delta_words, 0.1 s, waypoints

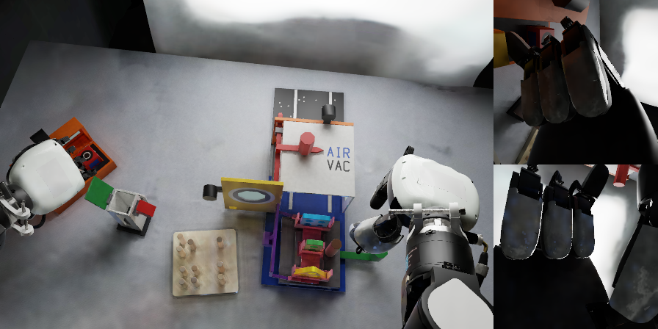R 162 539 167, -63 68 38, -57 -7 -82, 29, tips 46 99 68, 50 43 73, 28 75 5, 41 72 -10, 52 72 -28. L -341 678 271, -8 99 7, 71 0 71, 28, tips 36 -97 73, 37 -43 75, 22 -73 10, 36 -72 -4, 50 -71 -18. Camera 731, 0 91 41, 100 0 0

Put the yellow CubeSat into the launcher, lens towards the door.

R right 1 up 1 away 1 tipaway 0 open 6t500499500i500501500 L up 25 away 2 tipaway 0 close 28
